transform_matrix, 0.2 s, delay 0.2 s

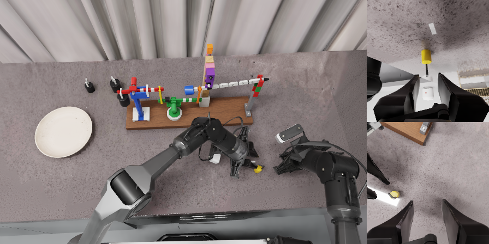R 257 -311 125, 47 2 -88, 41 -89 19, 42. L 252 -218 75, -22 -71 -67, 94 -34 5, 28. Camera 2 9 852, 45 -1 -89, -3 -100 0
right matrix: 0.782 0.407 0.472 0.257 0.450 -0.893 0.025 -0.311 0.432 0.193 -0.881 0.125; gripper: 0.042
left matrix: 0.269 0.938 -0.219 0.252 0.618 -0.343 -0.707 -0.218 -0.739 0.055 -0.672 0.075; gripper: 0.028

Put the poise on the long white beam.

right matrix: 0.782 0.407 0.473 0.257 0.450 -0.893 0.024 -0.311 0.432 0.194 -0.881 0.125; gripper: 0.043
left matrix: 0.263 0.932 -0.249 0.246 0.642 -0.362 -0.676 -0.235 -0.720 0.018 -0.694 0.058
